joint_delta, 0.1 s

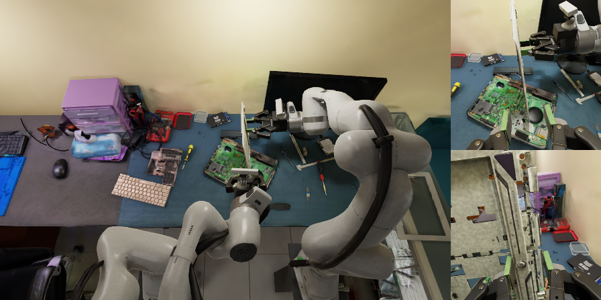R joints -16 23 19 -123 82 103 -143, 532 -42 218, 0 99 -15, 100 0 0, 43. L joints -11 -67 -72 -169 -15 161 -68, 273 -23 292, 87 -7 -49, -1 -99 14, 49. Camera -118 33 1178, 48 2 -88, 1 -100 -2

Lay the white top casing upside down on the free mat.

R500499501501501497502461 L500500500500500500500499
